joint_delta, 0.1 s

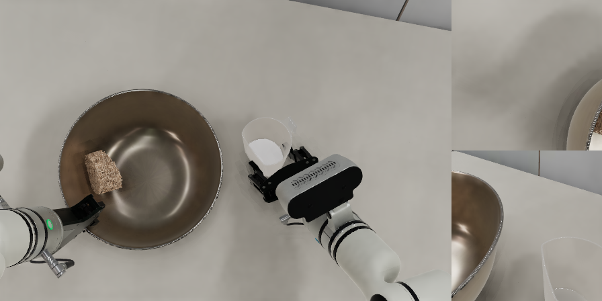R joints 32 117 50 51 -128 9 -17, 454 -3 27, 59 52 -62, 66 -75 0, 51. L joints -6 -107 104 111 154 88 -259, 304 224 74, 30 -11 -95, 74 -60 31, 7. Camera 167 6 921, 31 7 -95, 21 -98 0

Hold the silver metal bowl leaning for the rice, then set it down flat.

R510496485486518486499486 L500500500500500500500493
